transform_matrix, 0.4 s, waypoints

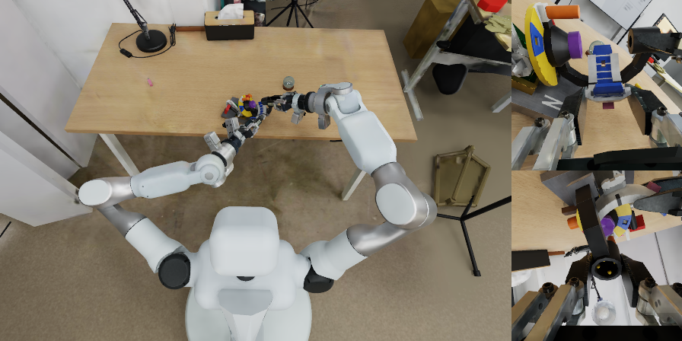R 571 -64 120, 45 78 -43, -80 57 21, 28. L 536 -32 64, 83 -53 -14, -34 -70 63, 38. Camera -131 -18 877, 48 -1 -88, 0 -100 1
right matrix: -0.408 -0.796 0.448 0.571 -0.252 0.570 0.782 -0.064 -0.878 0.206 -0.433 0.120; gripper: 0.028
left matrix: 0.436 -0.338 0.834 0.536 0.481 -0.696 -0.534 -0.032 0.761 0.634 -0.141 0.064; gripper: 0.038

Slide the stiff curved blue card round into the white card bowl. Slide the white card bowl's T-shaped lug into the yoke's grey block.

right matrix: -0.408 -0.802 0.437 0.568 -0.257 0.560 0.788 -0.061 -0.876 0.209 -0.435 0.120; gripper: 0.015
left matrix: 0.436 -0.335 0.835 0.538 0.480 -0.699 -0.531 -0.033 0.761 0.632 -0.144 0.062; gripper: 0.026
